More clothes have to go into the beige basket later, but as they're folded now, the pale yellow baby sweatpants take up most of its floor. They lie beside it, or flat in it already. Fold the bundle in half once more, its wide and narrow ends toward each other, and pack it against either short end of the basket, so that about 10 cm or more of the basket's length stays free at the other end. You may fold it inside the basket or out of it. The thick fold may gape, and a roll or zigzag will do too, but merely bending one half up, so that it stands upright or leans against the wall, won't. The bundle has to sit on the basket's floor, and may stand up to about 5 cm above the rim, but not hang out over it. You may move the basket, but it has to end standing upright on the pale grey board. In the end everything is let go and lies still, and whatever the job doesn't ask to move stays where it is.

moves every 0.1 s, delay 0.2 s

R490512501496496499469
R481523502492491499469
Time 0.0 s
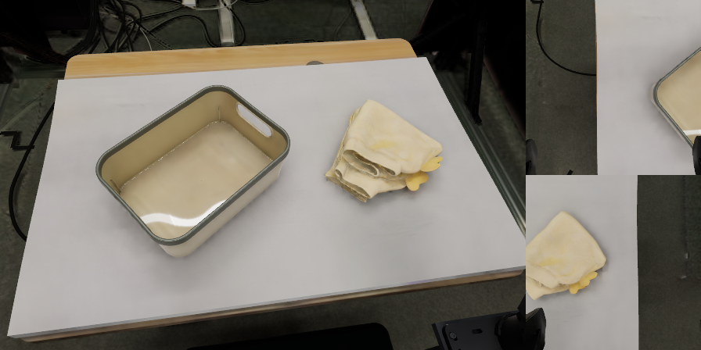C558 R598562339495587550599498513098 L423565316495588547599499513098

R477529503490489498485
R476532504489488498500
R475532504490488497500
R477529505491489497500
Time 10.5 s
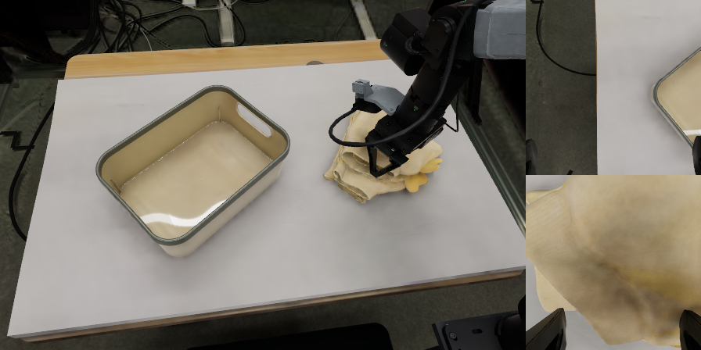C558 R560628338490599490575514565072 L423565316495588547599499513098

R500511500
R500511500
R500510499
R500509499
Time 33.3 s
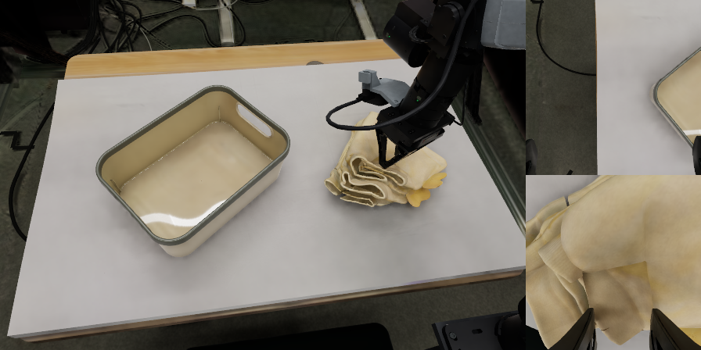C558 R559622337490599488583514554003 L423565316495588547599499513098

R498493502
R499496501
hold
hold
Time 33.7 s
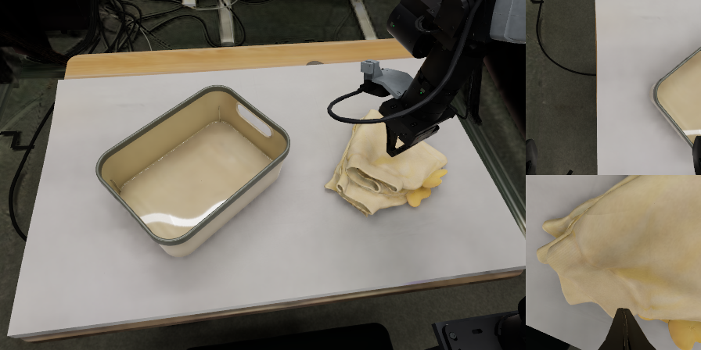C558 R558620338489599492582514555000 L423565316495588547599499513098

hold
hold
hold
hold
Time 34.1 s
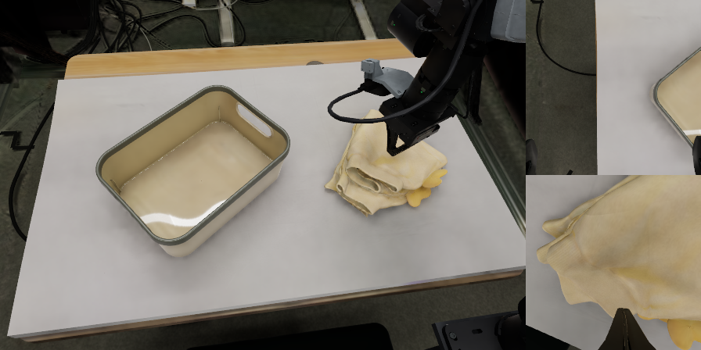C558 R558619338489599492583513555000 L423565316495588547599499513098

hold
R498500498500493500540
R496500497502485499540
R495500497503479499540
R493500496504474498540
R493500496504473498540
R494500496504472498530
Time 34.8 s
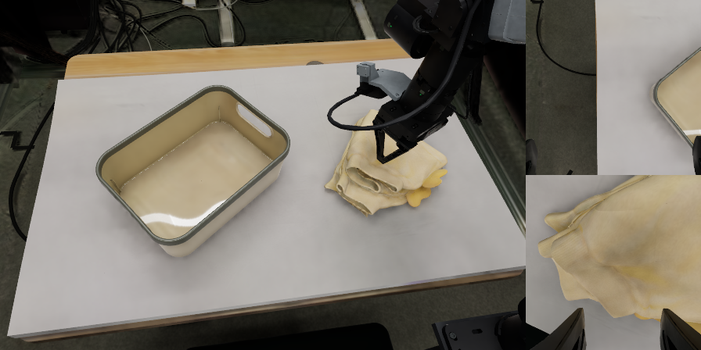C558 R558619337491599492576512563058 L423565316495588547599499513098

R494500496503472498515
R495500495503471497505
R494500495504471497500
R494500496504471498500
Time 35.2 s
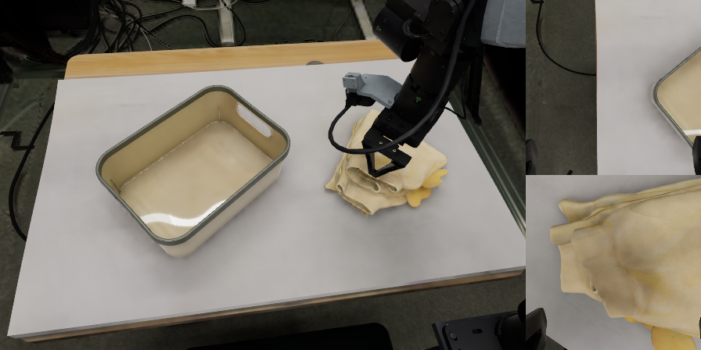C558 R556619336495600494556507583097 L423565316495588547599499513098

R495501495503471498500
R495502494503471497500
R495504494502471497500
R495505493502471498500
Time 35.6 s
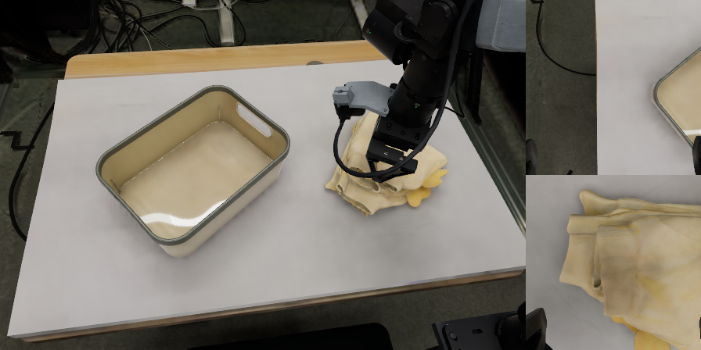C558 R554618335498600497535503593097 L423565316495588547599499513098

R496507493501471498500
R495509493500471498500
R495510492499471498500
R495512491499471499500
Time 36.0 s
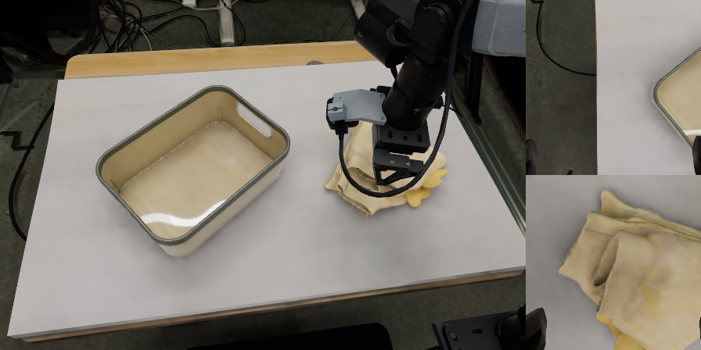C558 R552617333500600500507500600097 L423565316495588547599499513098

R496513491498470499500
R496512490498470499500
R495511491498470499500
R494512490498470499500
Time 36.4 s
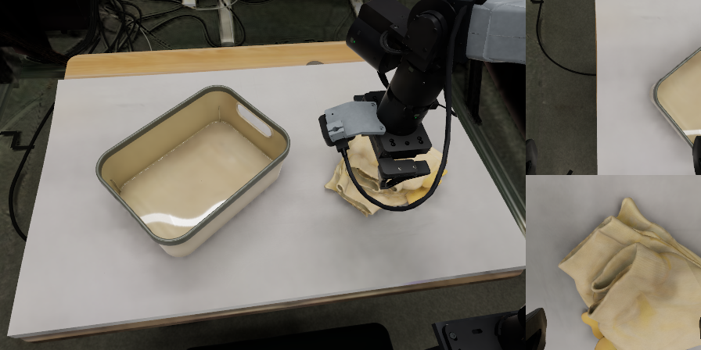C558 R550618332500600501481499598097 L423565316495588547599499513098

R494513490498470499500
R495513490498470498500
R496513490498471498500
R496514490498471498500
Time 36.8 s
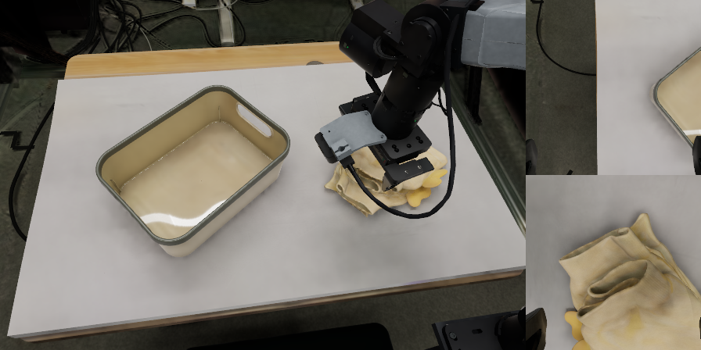C558 R548619331499600501455499589097 L423565316495588547599499513098

R498513491498478498500
R499512492497485498500
R501511494497491498500
R501511494498494499500
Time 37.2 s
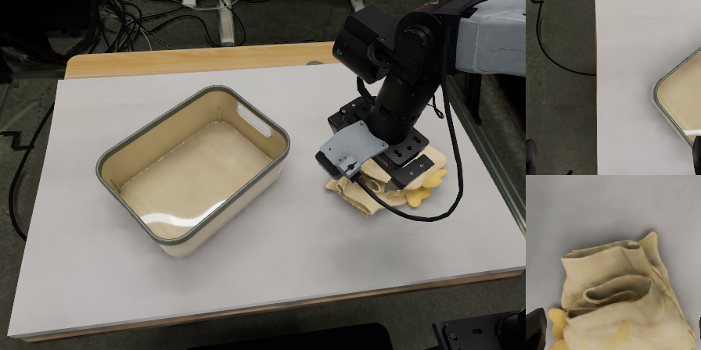C558 R546620330499600501439499579097 L423565316495588547599499513098

R501511494497496499500
R501511494497497498500
R501508495498497499500
R501507497
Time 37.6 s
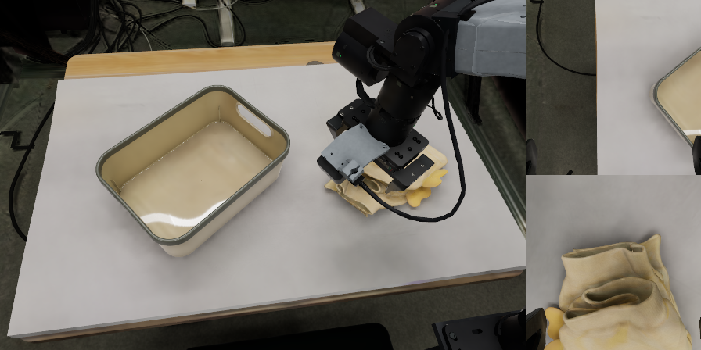C558 R547621329500600501435499576097 L423565316495588547599499513098

R501506498
R500504500
R500503500
R500503500
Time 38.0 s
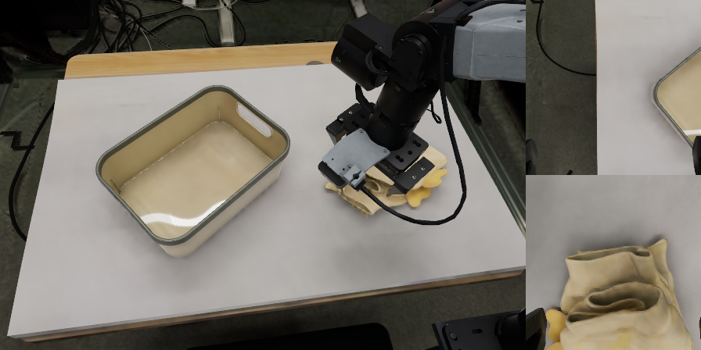C558 R547622329500600500434500575097 L423565316495588547599499513098

hold
hold
hold
hold
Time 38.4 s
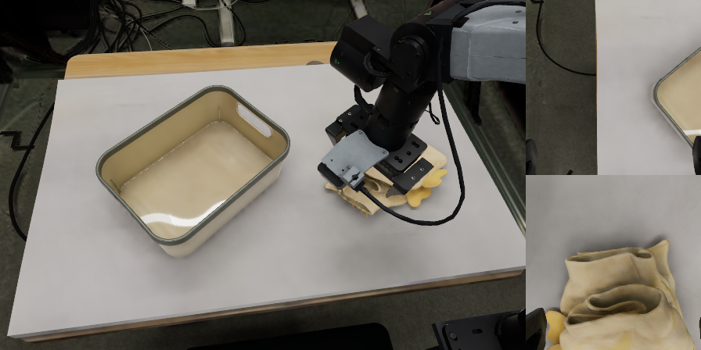C558 R547622329501600500434501575097 L423565316495588547599499513098

R500509497504501503500
R501518495508501507500
R504519493507500506500
R502512495506501506500
R498510500504501504500
R498510500502501502500
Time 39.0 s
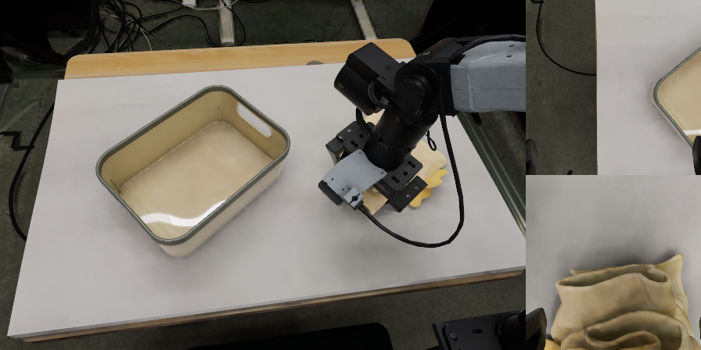C558 R547631328496600506434493574097 L423565316495588547599499513098

R498505501
R498507500
R499509500
R499510500
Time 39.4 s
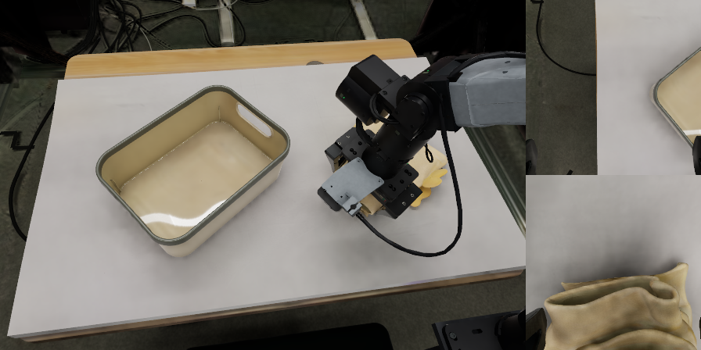C558 R547635328493599509434489574097 L423565316495588547599499513098

R499506500
R499505500
R499506500
R499508500
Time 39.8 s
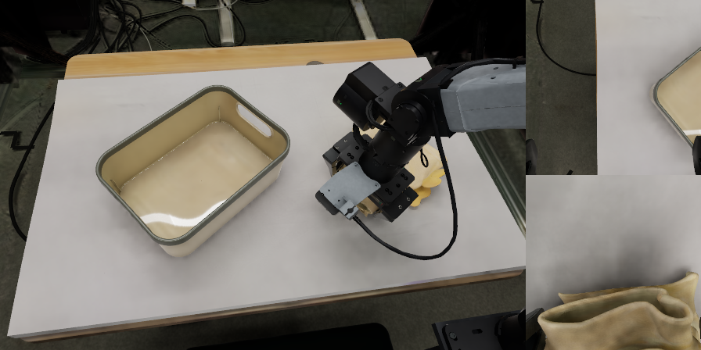C558 R547638328493599508434489574097 L423565316495588547599499513098

R500508499
R500506498
R501505497
R502504497
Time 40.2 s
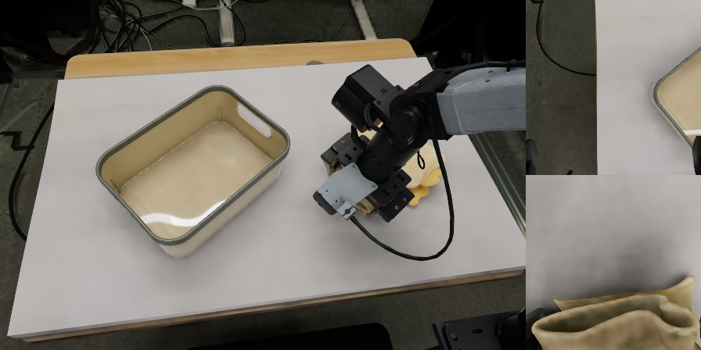C558 R546639329492599510434488574097 L423565316495588547599499513098

R502504497
R502504497
R502504497
R502503497
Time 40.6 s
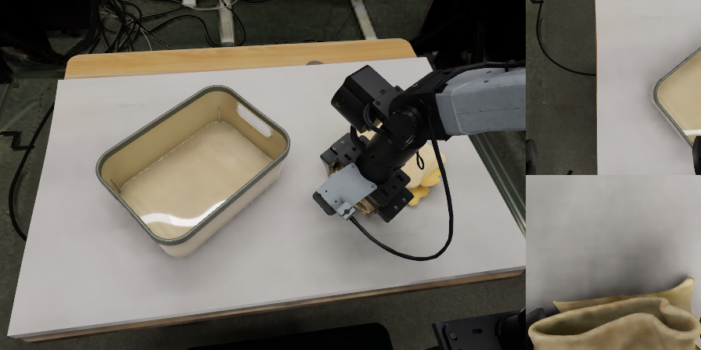C558 R546639329492599510434488574098 L423565316495588547599499513098

R501502498
R501502498
R501502498
R501502498
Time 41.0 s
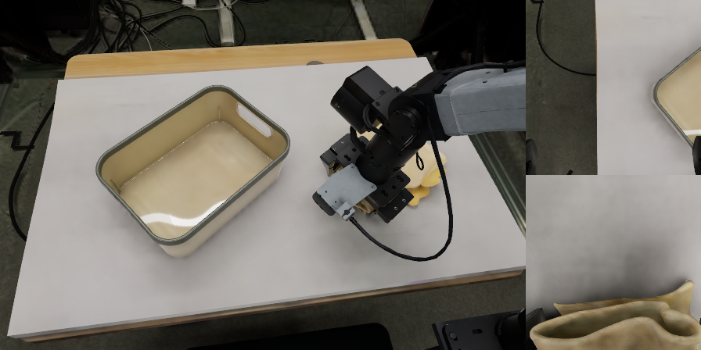C558 R546639329492599510434488574098 L423565316495588547599499513098

R501502498
R501502498
R501502498
R501502498
